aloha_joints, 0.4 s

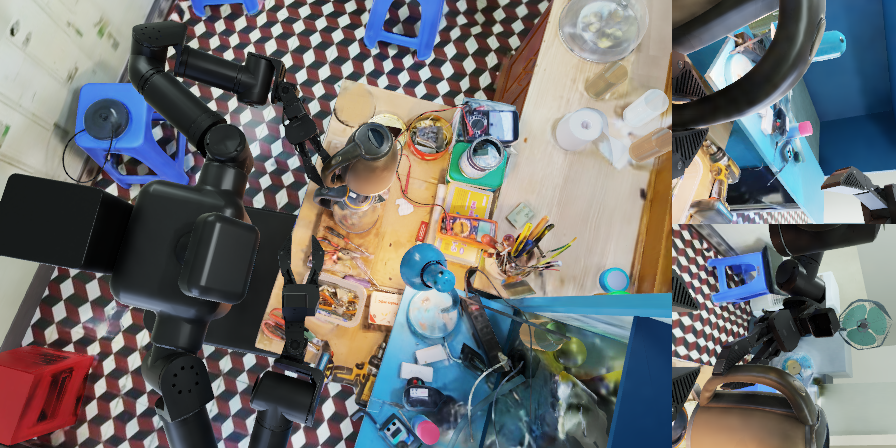R joints -53 -61 48 -152 -85 36 19, 184 82 469, -21 92 -34, 98 19 -8, 46. L joints 89 29 57 -142 43 -22 -49, 208 259 387, 61 -74 -28, -79 -59 -17, 21. Camera 303 -56 1486, -5 19 -98, 98 19 -1
[1.558, 0.508, 0.993, -2.470, 0.746, -0.381, -0.852, 0.19, -0.928, -1.070, 0.846, -2.646, -1.483, 0.627, 0.333, 0.42]

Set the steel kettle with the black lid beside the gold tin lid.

[1.286, 0.441, 0.785, -2.069, 0.659, -0.451, -0.617, 0.00, -0.928, -1.070, 0.847, -2.646, -1.483, 0.627, 0.333, 0.43]
